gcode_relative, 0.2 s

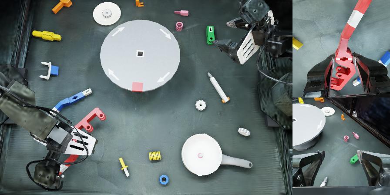R 141 -229 164, 54 61 -58, 78 -63 7, 65. L -156 171 62, -2 -3 -100, 26 97 -3, 36. Camera -263 -23 776, 33 1 -95, 2 -100 0

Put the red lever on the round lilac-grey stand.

T2 G91 G1 X24.5 Y-15.6 Z40.3 A-3.1 B1.9 C5.7 S0.0
